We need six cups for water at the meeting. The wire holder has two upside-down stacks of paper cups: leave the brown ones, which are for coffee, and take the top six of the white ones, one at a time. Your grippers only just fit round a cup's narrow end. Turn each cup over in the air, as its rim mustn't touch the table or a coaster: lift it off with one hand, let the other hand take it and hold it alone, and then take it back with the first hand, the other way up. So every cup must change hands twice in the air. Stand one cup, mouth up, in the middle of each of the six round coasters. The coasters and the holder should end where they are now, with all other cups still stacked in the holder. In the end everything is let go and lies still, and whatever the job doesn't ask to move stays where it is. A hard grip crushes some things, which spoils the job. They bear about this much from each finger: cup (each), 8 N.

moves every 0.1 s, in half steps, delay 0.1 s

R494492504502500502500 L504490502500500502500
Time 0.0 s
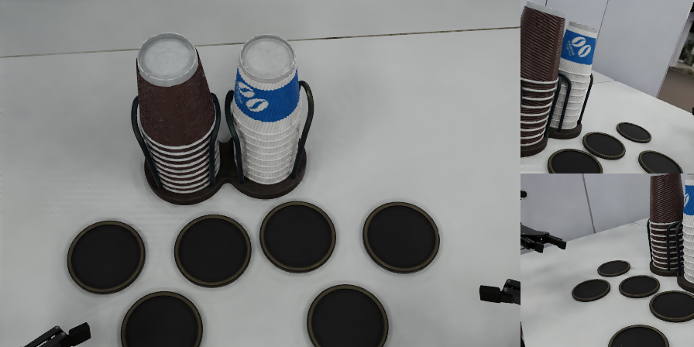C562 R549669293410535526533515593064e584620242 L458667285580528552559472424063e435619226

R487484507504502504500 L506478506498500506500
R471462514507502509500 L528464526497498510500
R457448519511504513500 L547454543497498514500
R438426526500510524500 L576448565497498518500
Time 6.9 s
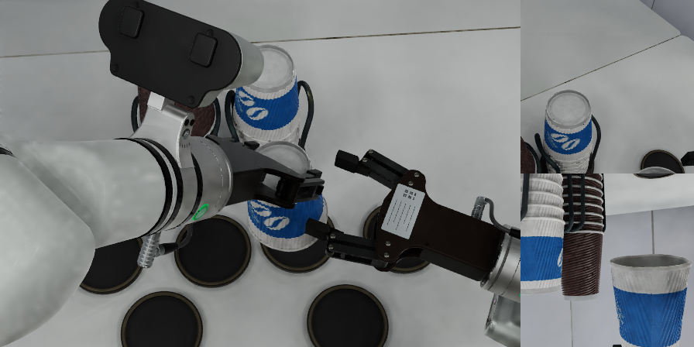C562 R509634313408500540460500408064e590621229 L501632318542577549584487448055e441608253

R463500513502498500500
R455500519 Le473484510
R459498515e496498524 Le469482512
R469498510e505496516 L494500504
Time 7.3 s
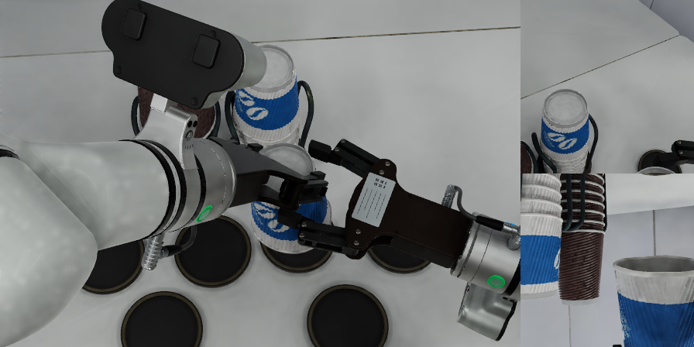C562 R501634316408500539461501408064e588621232 L501632318542577549584487448055e439607254

R487500509
R490500505 L504502496
R494498502500500500491 Le481486509
R496498500500500500491 Le481486509
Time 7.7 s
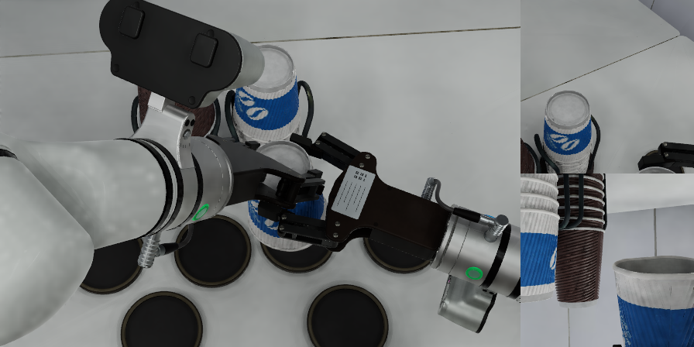C562 R499634317408500539461501408062e589621234 L501633318542577548584486448055e438606254

R500500500500500500494 L496498502
hold
hold
hold
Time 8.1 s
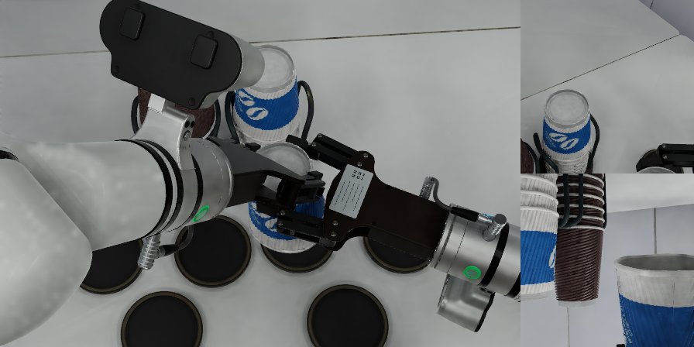C562 R499634317408500539461501408058e588621234 L501632318542577548584487448055e436605255

L500500502500500502514
L500500502500500502508
L500500500500500500506
L502502496
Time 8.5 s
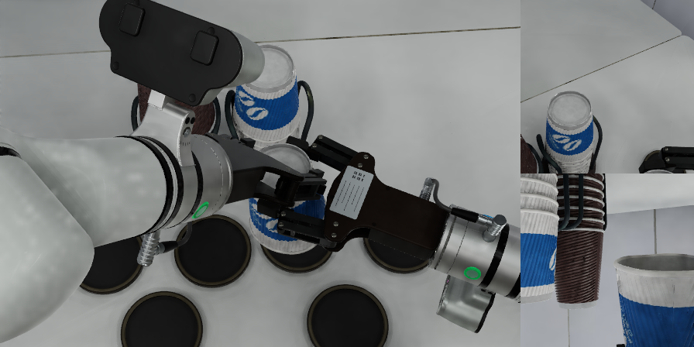C562 R499634317408500539461501408058e588621234 L501632318541577549584488448063e436605255

L502502496
hold
hold
L498488498
L496476498
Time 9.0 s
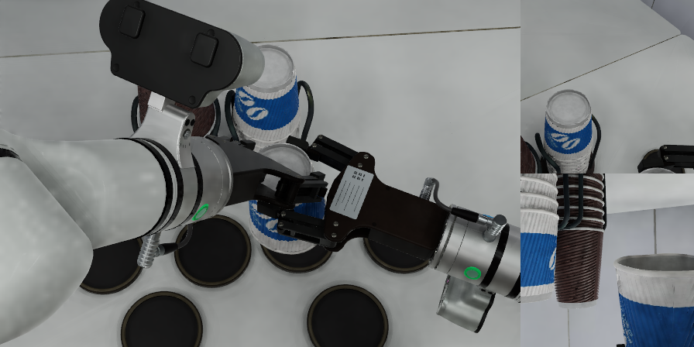C562 R499634317408500539461501408058e589621234 L501632317542577548584487448063e436603256

Re516494503 L490440503500498502500
Re518494505 L486416505502498504500
R502500504521502491500 L487402515505500510460
R498500500541500483500 L487404519505500512460
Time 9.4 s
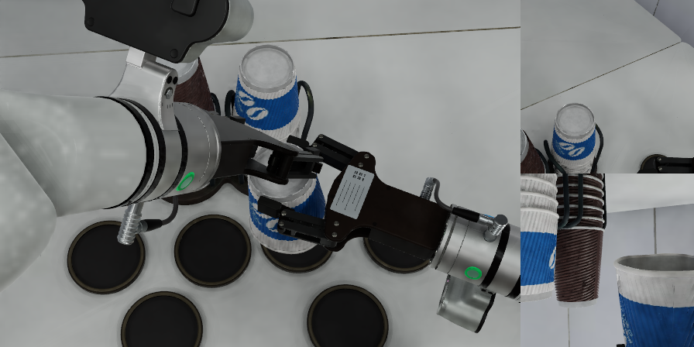C562 R499634317408500540460508409058e590621234 L498618318539578549586489449051e436595264

R496500496560500474500 L493426518503500510465
R498500498576500467500 L495452512504500506484
R496500496589500462500e498500498 L498478506502500504494
R496500496597500459500e500500498 L500492502e482478505
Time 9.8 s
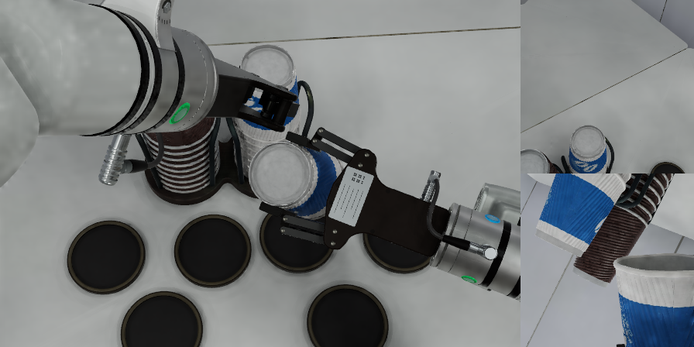C562 R499634317408500540472572436058e587621233 L497608321535579550586495449016e437584271

R500500498597500457500 Le478482500
R498500498597500457500 L498498502
R494498496599498459500
R494498498599498459500
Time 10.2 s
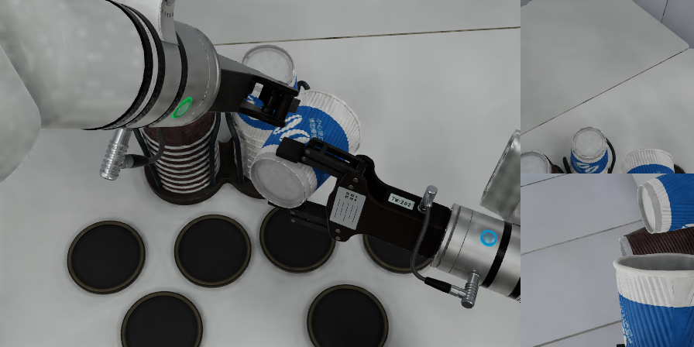C562 R500634317408500540499600496058e585622232 L497607321534579550586495449016e436582272

R494500498599500459500
R494498496599500459500e502500498 Le482488499
R494498496597498459500e508498501 Le480486499
R502498500597500457500 L498498502
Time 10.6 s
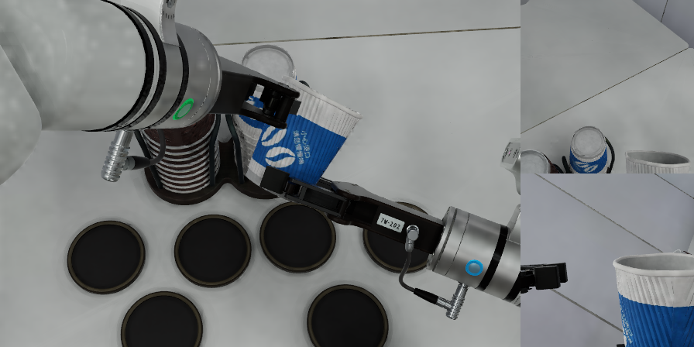C562 R499634317408500540528571565058e583623232 L497607321534579551586495449016e435581272

R498498500591500460500
R494498496585498466500
R496498498566500473500
R494496498550500479500e518496503
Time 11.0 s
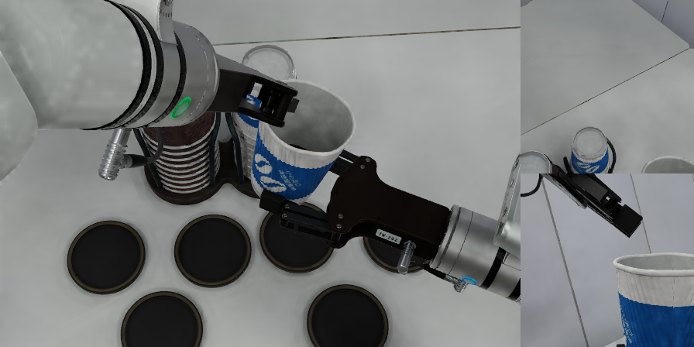C562 R499634317408500540540511591058e582623231 L497607321534579550586495449016e434580271

R496496498527500490500e524494504
R504500502 Le490494499
Le490494499
hold
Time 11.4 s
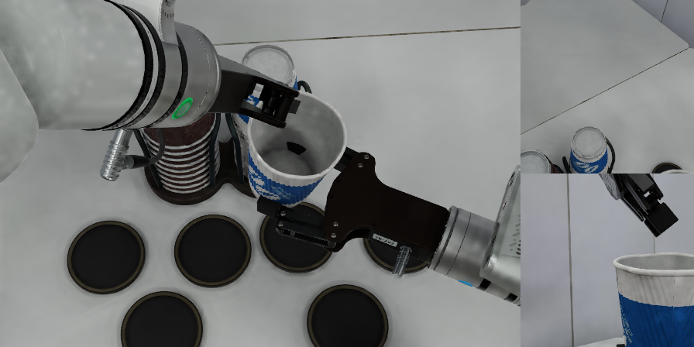C562 R499634317408500540540499592058e584623231 L497607321534579551586495449016e433580271

hold
hold
hold
hold
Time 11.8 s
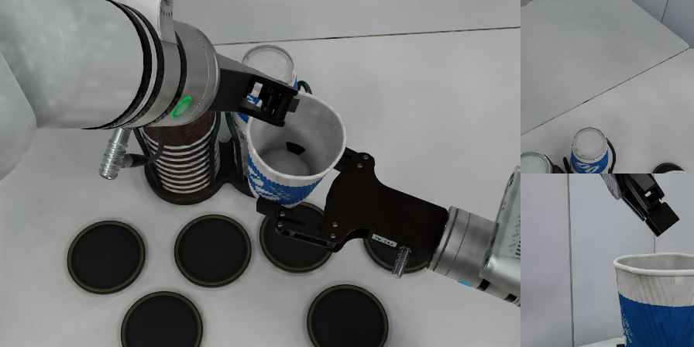C562 R499634317408500540540499592058e584623232 L497607321534579550586495449016e433579271

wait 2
L500508500
L502516500
L500528502
Re524494508 L500534502
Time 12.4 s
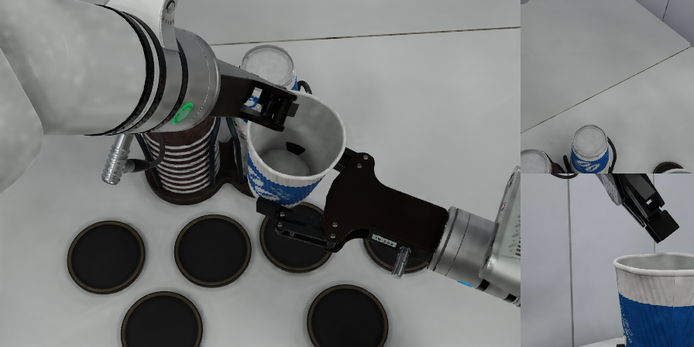C562 R499634317408500540540499592058e585622232 L497610321534579551586495449016e432581270

Re527492510 L498530500
R506502504 L500522500
L500512500
R496498496 L500508500
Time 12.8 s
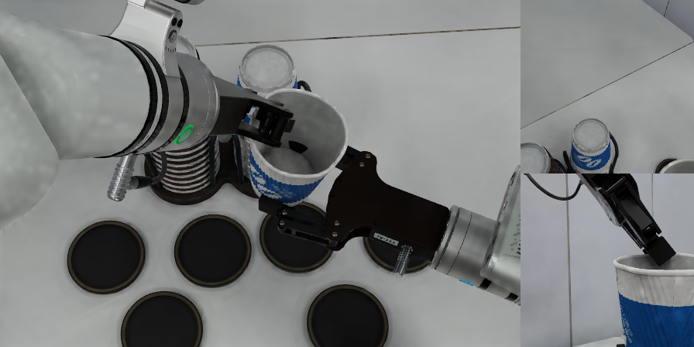C562 R499634317409500540540499591058e587622232 L496615321534579550586495450016e431585269

L502504500502500502489
Re518494507 L502502500500500502489
Re514494507 L502498500500502500494
hold
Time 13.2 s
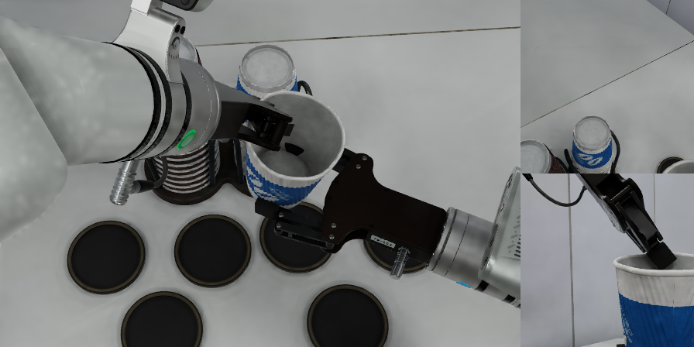C562 R499634316408500540540499592058e588621233 L497616321534580550586496449004e431585268

hold
hold
R500502500498500500506
R500502500500500500506
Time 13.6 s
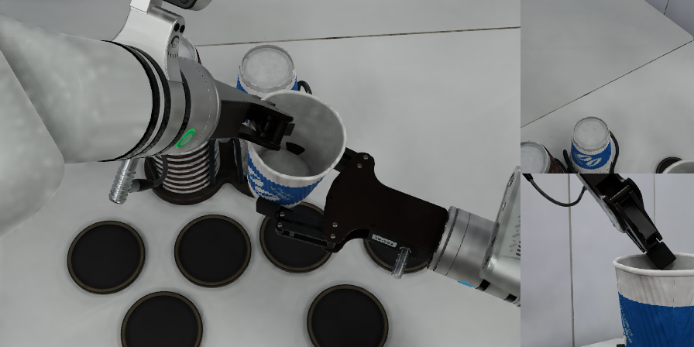C562 R499634317408500540540499592059e589621233 L497616321534580550586495449004e431585268

R500500500500500500505
hold
hold
hold
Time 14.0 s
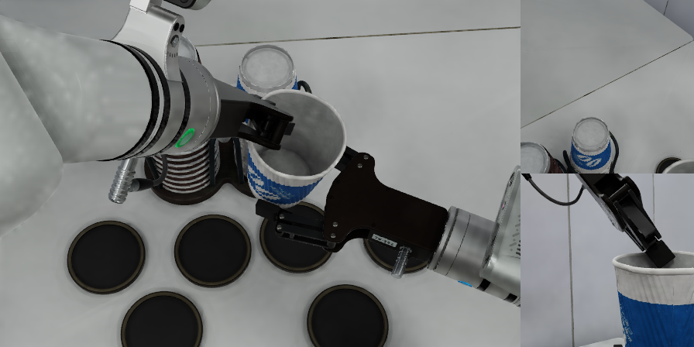C562 R499634317408500540540499592063e589621233 L497615321534579550586495449004e431585268

R508502497
R517502493
R537504485
R554504478
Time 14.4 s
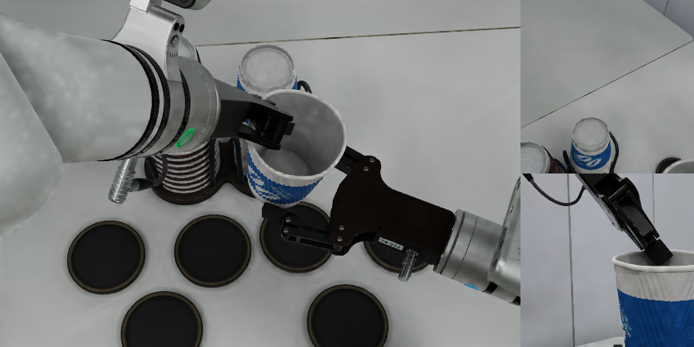C562 R502634315408500540540499592063e591620231 L497615321534579550586495449004e431585268

R562504474 L492508501
R562500474 L484514501
R545498481e531486482 L464532503498498498500
R529498488e525488490 L447548506
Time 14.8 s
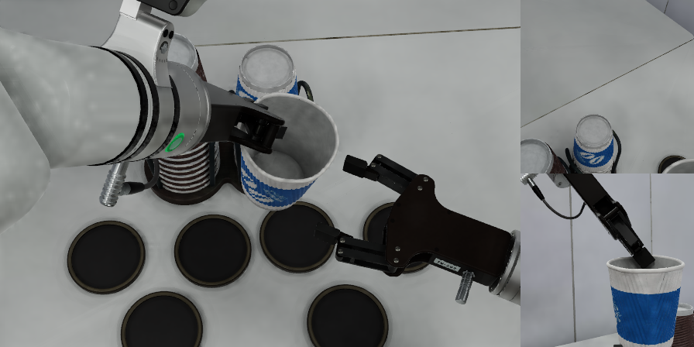C562 R513634311408500540540499592063e596619227 L494618322535579550585495448004e427588264

R514500495 L421570508496498496500
R506502498 L407580509496498494500
L395590511493494491500e458558407
L395592509493494491500e472550414
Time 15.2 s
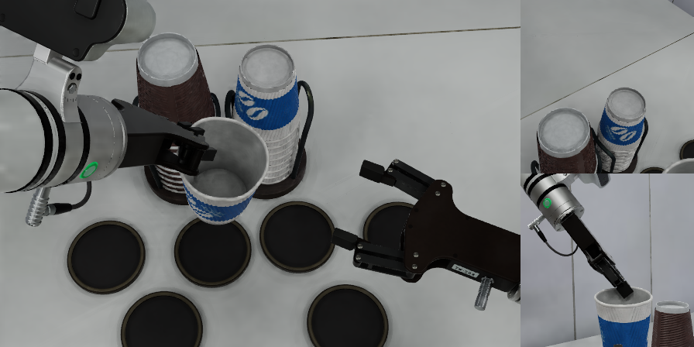C562 R515634310408500540540499592063e598618226 L476633324537579549585492448003e418597251

L401594505493496489500
L401590505495496490500
L401592509495494492500
L405594509494496494500
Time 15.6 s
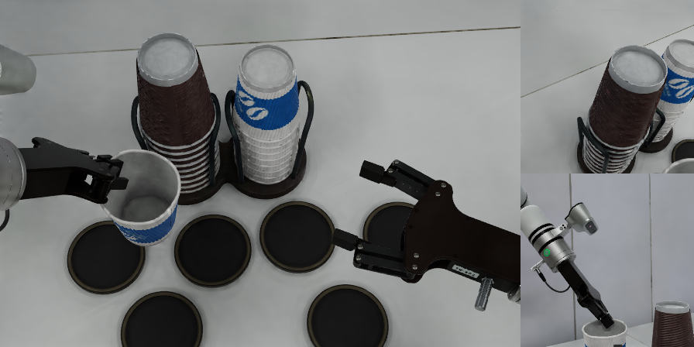C562 R515634310408500540540499592063e598618226 L456651326541578547585486448003e415603238

L427588507496496494500
L446582504496496494500
L474566502
L490550503e522514508
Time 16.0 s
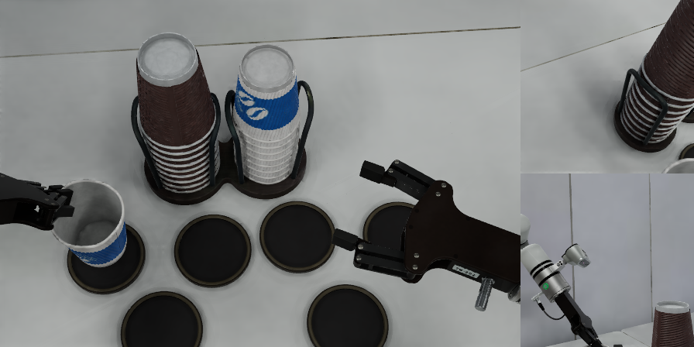C562 R515634310408500540540499592063e598618226 L443669327542578545585483450003e415604236

L504532504e522514506
L506530500
L506518502
L506510502
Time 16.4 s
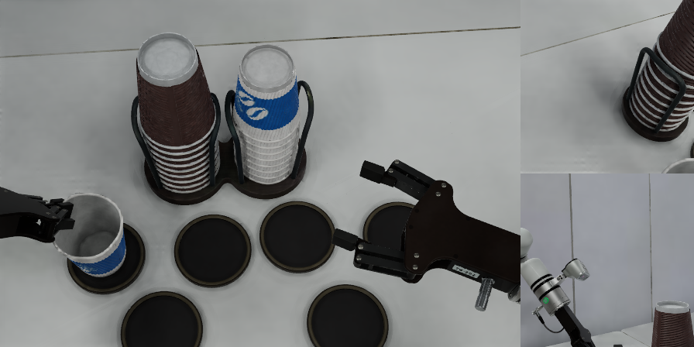C562 R515634310408500540540499592063e598618226 L443674327543578546585482450003e418606237

L506504502
L504502500
hold
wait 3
L502502500500500500513
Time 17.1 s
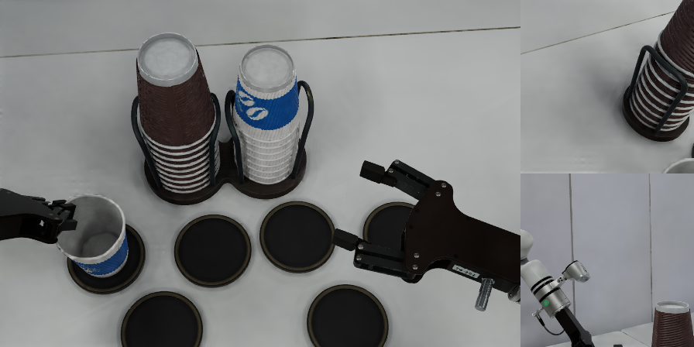C562 R515634310408500540540499592063e598618226 L443675327543578546585482450003e418606237

L502500502500500500513
L500500500500500500509
hold
hold
